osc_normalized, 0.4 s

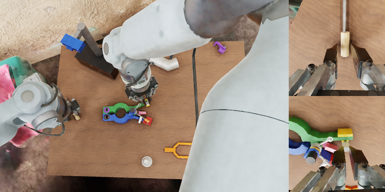R 346 -111 141, -18 -6 -98, 43 -90 -2, 9. L 309 126 113, 8 5 -100, 56 -83 0, 20. Camera 147 -199 967, 26 11 -96, 3 -99 -11

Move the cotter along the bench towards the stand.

[0.011, 0.002, -0.045, -0.010, 0.000, -0.025, 1.00, 0.000, 0.000, 0.000, 0.000, 0.000, 0.000, 0.62]
